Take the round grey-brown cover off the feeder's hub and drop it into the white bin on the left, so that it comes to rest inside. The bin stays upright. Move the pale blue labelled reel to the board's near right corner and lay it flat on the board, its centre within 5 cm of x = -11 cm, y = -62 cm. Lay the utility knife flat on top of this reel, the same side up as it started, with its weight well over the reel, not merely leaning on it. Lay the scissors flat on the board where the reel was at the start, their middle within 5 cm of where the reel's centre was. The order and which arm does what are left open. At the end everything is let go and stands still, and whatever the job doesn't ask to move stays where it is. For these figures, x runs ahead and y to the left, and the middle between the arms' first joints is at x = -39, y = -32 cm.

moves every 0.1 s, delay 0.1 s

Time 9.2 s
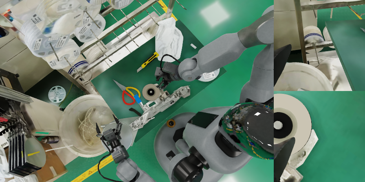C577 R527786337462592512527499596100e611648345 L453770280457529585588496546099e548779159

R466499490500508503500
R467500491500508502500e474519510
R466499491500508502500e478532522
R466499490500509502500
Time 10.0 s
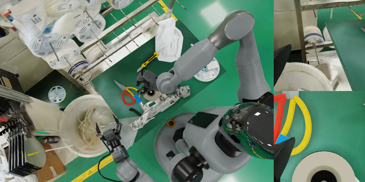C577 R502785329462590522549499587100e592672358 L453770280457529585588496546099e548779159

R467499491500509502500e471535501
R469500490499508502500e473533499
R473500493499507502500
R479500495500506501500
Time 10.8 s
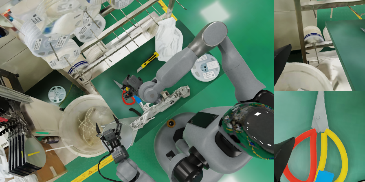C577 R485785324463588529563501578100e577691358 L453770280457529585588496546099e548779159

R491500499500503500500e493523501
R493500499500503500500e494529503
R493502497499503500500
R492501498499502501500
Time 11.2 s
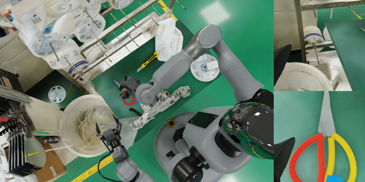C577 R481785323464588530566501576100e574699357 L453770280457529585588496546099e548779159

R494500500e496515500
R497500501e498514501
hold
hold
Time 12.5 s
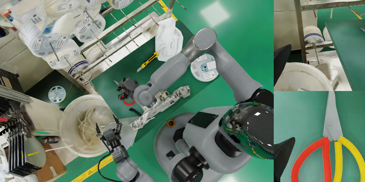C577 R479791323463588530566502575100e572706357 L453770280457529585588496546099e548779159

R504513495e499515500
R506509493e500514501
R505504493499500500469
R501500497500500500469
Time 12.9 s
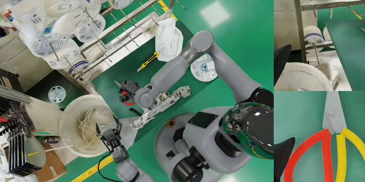C577 R481796322463588531566502575099e572710357 L453770280457529585588496546099e548779159

R500499499500500500472
R500499499500500500472
R500500499500500500472
R499497499
R499494499
R498494501
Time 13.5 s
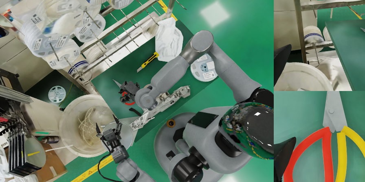C577 R481796321464588531567502575097e572711357 L453770280457529585588496546099e548779159

R498496502
R495498509
R491498515
R488498520
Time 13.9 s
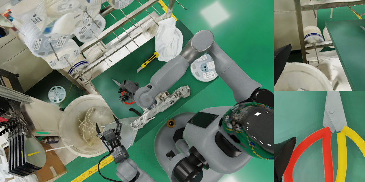C577 R480795323464588530566501575097e572710358 L453770280457529585588496546099e548779159

R488498520
R492489515
R495480510e504496503
R495474506e504494502
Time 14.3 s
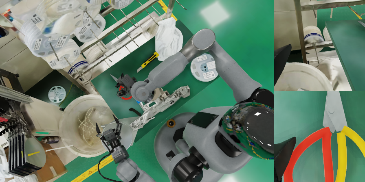C577 R477793329464588531566501575097e573709359 L453770280457529585588496546099e548779159

R495475506
R497484504
R498493502
hold
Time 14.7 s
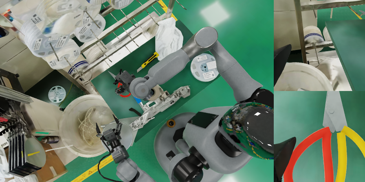C577 R475785331463588531566502575097e575707359 L453770280457529585588496546099e548779159

hold
R513501503500496500490
R525501506500492500490
R531501508500490500490
R531501505500489500490
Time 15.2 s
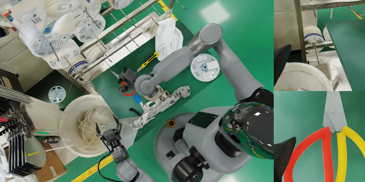C577 R481785333461588528561502579097e581706364 L453770280457529585588496546099e548779159

R532502505500489500490
R532502505500489500490
R532502506501490500490e537491514
R532502505501490500490e537490512
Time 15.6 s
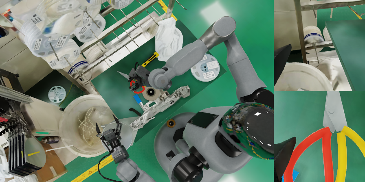C577 R494786336457588522549502587097e596705371 L453770280457529585588496546099e548779159

R533502505500490499490
R533502506500490499490
R531501507500490500490
R532502506500490500490
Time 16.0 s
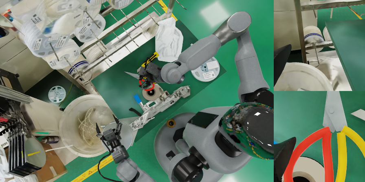C577 R506786338455588516536502593097e612703375 L453770280457529585588496546099e548779159

R532502505500490500490e542486502
R532502505500490500490e541482499
R533502507501490500490
R533503507500490499490
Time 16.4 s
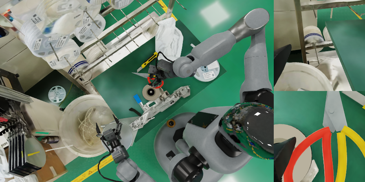C577 R518787341452588509522502598097e629699376 L453770280457529585588496546099e548779159

R533503505500490499490e542488494
R532501507500491500490e541484491
R533502507500491499490
R533503507500491499490
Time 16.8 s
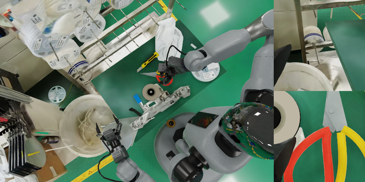C577 R530787344452588502507502600097e646696373 L453770280457529585588496546099e548779159

R532503506500490500490e536479484
R533503507500490500490
R521502505500495499490
R518502504500497499490e515488490
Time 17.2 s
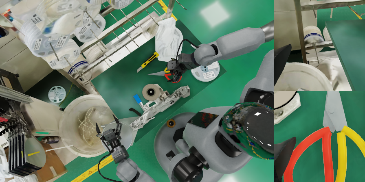C577 R542788346452588496494501600097e661691368 L453770280457529585588496546099e548779159

R518501503500494500490e518489488
R521502505500495500490
R512501503
R509501501499498499490e505489493
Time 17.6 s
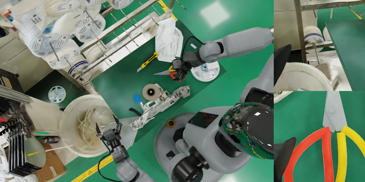C577 R549788348452588493487501599097e668689364 L453770280457529585588496546099e548779159

R510501500499496499490e503483493
R511501504500497500490
R509501503500498500490
R507500502500498500490e502486493
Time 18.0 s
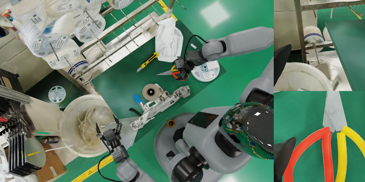C577 R552789348453588490483502599097e670686361 L453770280457529585588496546099e548779159

R507500502e498480493
R509501503501498500490
R507502501
R503501499e496488497
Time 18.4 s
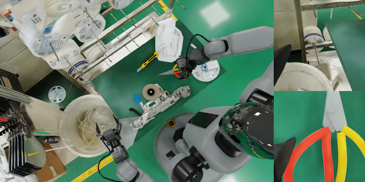C577 R555789349453588490480501598097e671682359 L453770280457529585588496546099e548779159

Re493487498
hold
hold
hold
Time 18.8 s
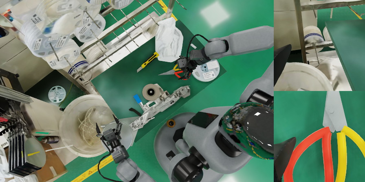C577 R555789349453588489480501598097e670679358 L453770280457529585588496546099e548779159

hold
R500510500
R500521500
R502521499e477486506
R501515500e477481503
R502508502500500499514
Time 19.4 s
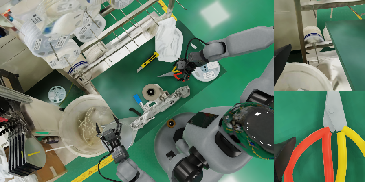C577 R555795348453588489480501598097e665677360 L453770280457529585588496546099e548779159

R502504502
hold
hold
hold
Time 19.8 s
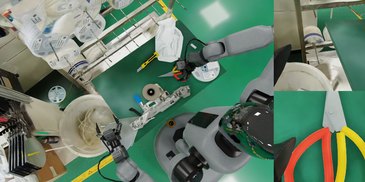C577 R555796349453588489480501598098e663675360 L453770280457529585588496546099e548779159

R497491500
R494482500
R490471503501499500464e493475489
R488467506501499500464e489468485
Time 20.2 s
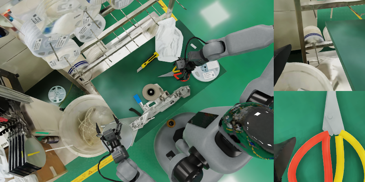C577 R554792348454588488480502598093e663673359 L453770280457529585588496546099e548779159

R492479507501500500473
R497493504501501500491
hold
hold
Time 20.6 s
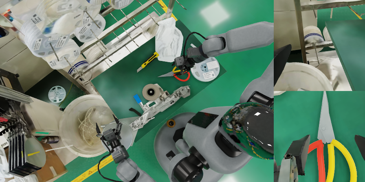C577 R551785350453588489480502598062e661666355 L453770280457529585588496546099e548779159

hold
hold
R499500504e496498500
R494501514500498499500e484491501
R486501527500496498500e466482501
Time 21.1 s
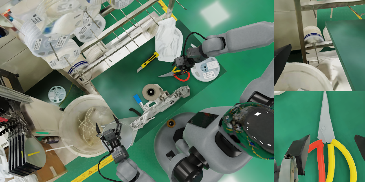C577 R551785351454588488479502598062e658665355 L453770280457529585588496546099e548779159

R478501539501494497500e449477501
R470499544503492496500e436477499
R462497543504488496500e426480496
R454494534504484496500e421486492
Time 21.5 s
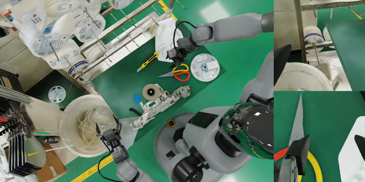C577 R542785363460590484468502595062e637657355 L453770280457529585588496546099e548779159

R451493524504482496500e421494489
R450493513503481497500e427500486
R455495504503482497500e437505485
R465497499503485497500e451506487
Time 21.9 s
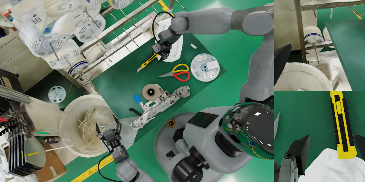C577 R523782369470593478444502583062e609654351 L453770280457529585588496546099e548779159

R478498498502490498500e471505492
R490499501501496500500e488503497
R498500502
hold
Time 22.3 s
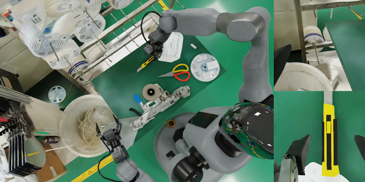C577 R515781368474594476435501576062e597655348 L453770280457529585588496546099e548779159

hold
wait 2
R502515501
R503529501
R505531499e503521520
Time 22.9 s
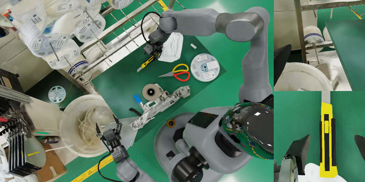C577 R515784369474594477435500576062e597656349 L453770280457529585588496546099e548779159

R503522499e508519520
R498512498
R498509498
R499505500500500500460
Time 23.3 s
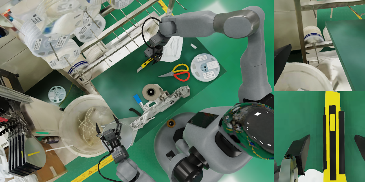C577 R516793369475594476435502576062e598662354 L453770280457529585588496546099e548779159

R499502500500499500460e504506506
R499500500500499500460e505505506
R499499499499500500479
R499500499499500500487
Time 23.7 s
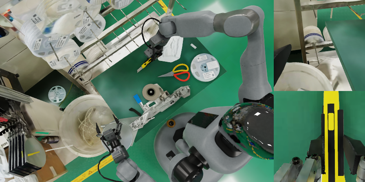C577 R516794369475594476435502576026e598664356 L453770280457529585588496546099e548779159

R499500500500500500487
R500500500500500500487
R500488500
R500476500
R498468501
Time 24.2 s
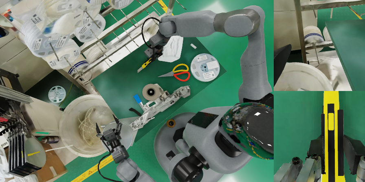C577 R517791369475594476435502576026e599663356 L453770280457529585588496546099e548779159

R498468500e517490498
R499481500e513496502
R498492500
hold
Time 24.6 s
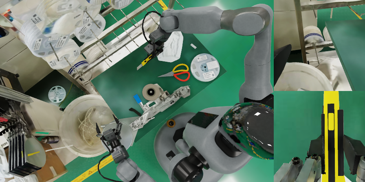C577 R516782369475594476435502576026e604659354 L453770280457529585588496546099e548779159

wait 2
R509498505501500500490e506497499
R531494519504499499490e520490498
R563490535507497497490e540481495
R591487539507496496490e558477491
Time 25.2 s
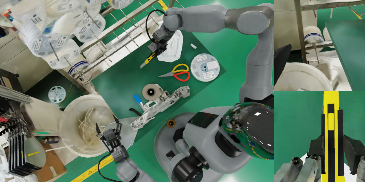C577 R525780374476595479433499574026e610657354 L453770280457529585588496546099e548779159

R610489529505494496490e572477486
R618494509502493497490e580482481
R615502485498491498490e583491479
R602510463494489500490e580501478
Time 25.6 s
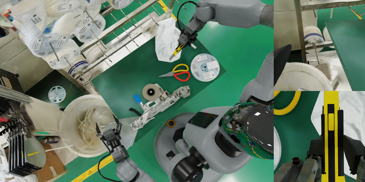C577 R568776383482597484425497566026e638650348 L453770280457529585588496546099e548779159

R581515448491488502490e571510480
R559516443490488503490e559515484
R538513449492490503490e543515488
R520508466495493503490e526510492
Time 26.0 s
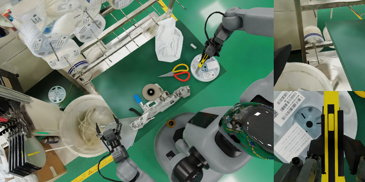C577 R598782365484594471415502552026e664652341 L453770280457529585588496546099e548779159

R507503484497497502490e510504497
R501500496
hold
hold
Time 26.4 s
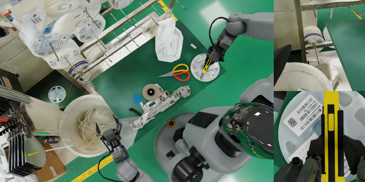C577 R601783359483593467413502549026e669655340 L453770280457529585588496546099e548779159

hold
R500511500
R500521500
R501521499
R500514499
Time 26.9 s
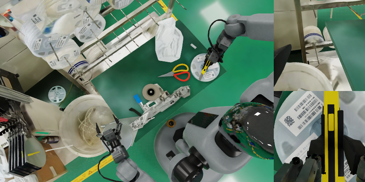C577 R601788359483593467413502549026e669657342 L453770280457529585588496546099e548779159

R500507500500500500525
R500502500500500500525
R499500501501500500520
R499500501501500500506
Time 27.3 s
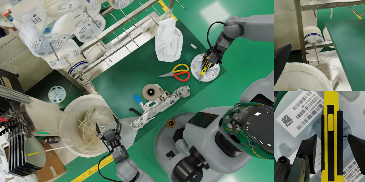C577 R601791358483593467413502549046e669658344 L453770280457529585588496546099e548779159

hold
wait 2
R500486500
R500472500
R500465501
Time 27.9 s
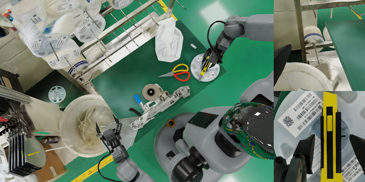C577 R601787358484593467413502549049e669656342 L453770280457529585588496546099e548779159

R501466501
R501480501
R500494501
hold
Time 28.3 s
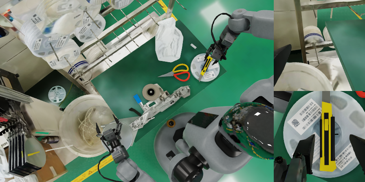C577 R601776359483593468413501549049e670651335 L453770280457529585588496546099e548779158

hold
R491502491499502500500 L507502505498508502500
R481503483499504500500 L513503510496515505500
R477503478499504500500 L513506509494517506500e466470475
R477503478499504500500 L513507509494517506500e463467477
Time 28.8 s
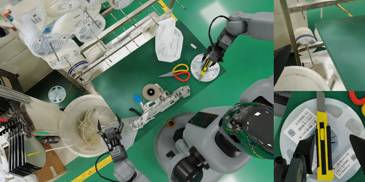C577 R596777355482593468415501552049e668651336 L458770284468529590594502533099e542775155

R477504478499505500500 L515506510494517505500
R477504478499504500500 L514506510494517504500
R477504477499504500500 L514506511494518505500
R476503478499504500500 L513506511495517506500
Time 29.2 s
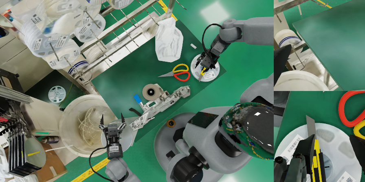C577 R586778347479593469419502559049e664649337 L465772288490535593599511507099e527763149

R477503478499504500500 L513506511495517506500
R477504478500504501500 L513506511494517505500
R477504477500504501500 L512505510494517506500
R478503477499504500500 L513505510495517506500
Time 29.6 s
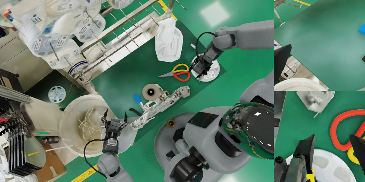C577 R576780339476592470424501565049e659648339 L472773293510542590596518481099e511755150

R478503478499504500500 L513506511495518506500
R477504478499504500500 L512506511494518506500e456459513
R477504478499503500500 L513504511494517505500
R477504478499503500500 L514504511495517505500
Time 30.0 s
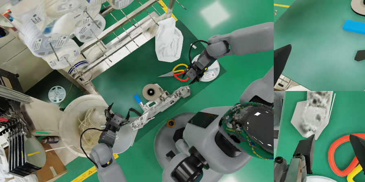C577 R566781331473592471428501570049e651648342 L478775298529550581586524455099e494738156

R477503478499504500500 L514505510495517505500
R478504478500504500500 L512505509494517506500
R478504478500504500500 L512508508492518506500
R478504478499504500500 L515510510493518504500
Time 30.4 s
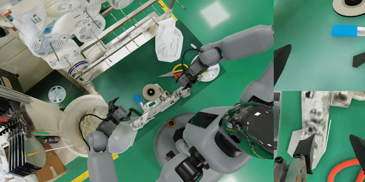C577 R555782322471592473434501575049e640647345 L486777302546560566566526430099e476697174

R477503478499504500500 L514507511494517505500
R477503479499504500500 L514505511495517505500
R478506480500503501500 L515503512495517505500
R480509482500503501500 L513504512495517505500
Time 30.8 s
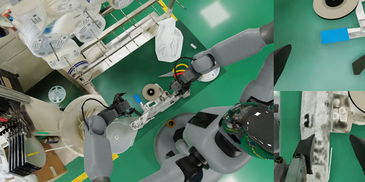C577 R547783315468591474439502579049e631647347 L491779306554568550547525415099e471684193

R486512486 L514503513495518505500
R490513490 L514503513495517505500
R491513493 L514503513496517505500e497496542
R492514494 L514503513495517505500e497500541
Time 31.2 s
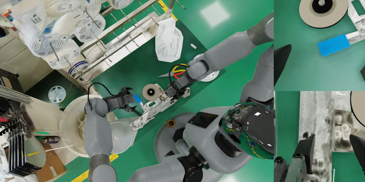C577 R542788311468591475441501580049e621649348 L498781310559575530522520405099e469678213

R496509496 L513504512495518506500
R498503498 L513504513496518506500
L512505512495518506500
L512505511495518506500
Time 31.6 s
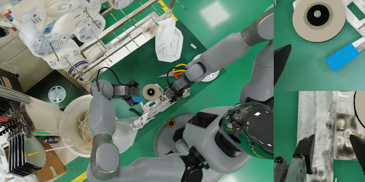C577 R540791309468591474440502580049e616650350 L504782314558581509495514401099e469677229

L506502508498510504500e499510520
L505502508498509503500e498512516
L506504506497510503500
L510503509497511504500
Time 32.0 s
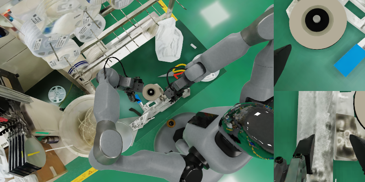C577 R540791309468591474441502580049e616650350 L508783317554584495477508403099e471679241

L503502505498506503500
L502502504499505502500
L503502504499506502500e501506512
L505502505498508502500e503507515
